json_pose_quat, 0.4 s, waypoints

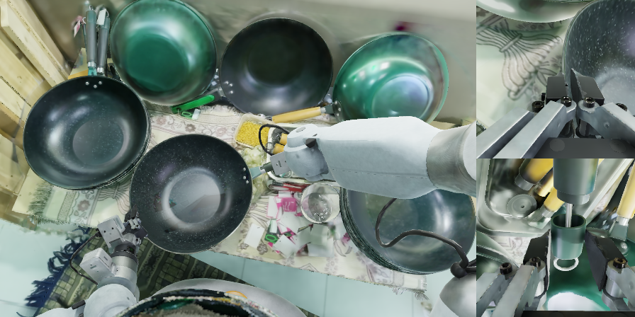R 547 -160 131, 49 -24 -84, 80 51 32, 29. L 303 306 79, 80 26 -54, 47 -84 29, 6. Camera 131 -7 939, 39 7 -92, 19 -98 0
{"right": {"position": [0.547, -0.160, 0.131], "rotation": [0.282, 0.493, 0.822, 0.025], "gripper": 0.029}, "left": {"position": [0.303, 0.306, 0.079], "rotation": [0.009, 0.830, 0.286, 0.479], "gripper": 0.006}}

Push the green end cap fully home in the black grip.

{"right": {"position": [0.549, -0.157, 0.133], "rotation": [0.293, 0.491, 0.819, 0.044], "gripper": 0.010}, "left": {"position": [0.304, 0.306, 0.080], "rotation": [0.009, 0.830, 0.286, 0.478], "gripper": 0.000}}
